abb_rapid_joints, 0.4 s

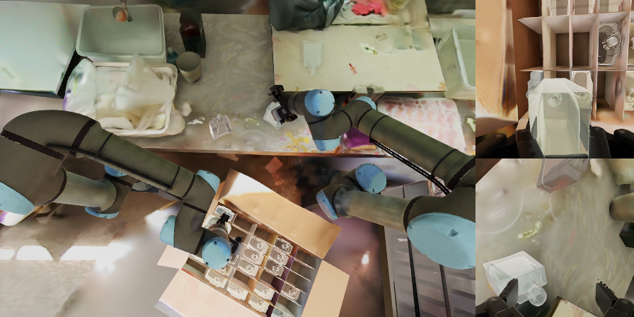R joints 125 -108 136 -153 -91 86, 290 -111 222, 47 32 -82, 63 54 56, 88. L joints 162 -95 -116 -69 101 -174, -212 93 122, 22 9 -97, -89 42 -16, 50. Camera -218 11 1063, 30 2 -96, 6 -100 0
T_ROB_R: MoveAbsJ [125.3,-108.0,136.3,-153.0,-90.9,86.1], vmax, fine, tool0;
T_ROB_R: g_MoveTo 87.6;
T_ROB_L: MoveAbsJ [162.2,-94.7,-116.2,-68.5,100.6,-173.5], vmax, fine, tool0;
T_ROB_L: g_MoveTo 49.5;

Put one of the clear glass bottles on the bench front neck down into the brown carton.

T_ROB_R: MoveAbsJ [127.5,-103.4,128.1,-139.3,-96.2,82.9], vmax, fine, tool0;
T_ROB_R: g_MoveTo 87.3;
T_ROB_L: MoveAbsJ [162.5,-95.7,-117.6,-66.2,100.7,-173.2], vmax, fine, tool0;
T_ROB_L: g_MoveTo 9.0;
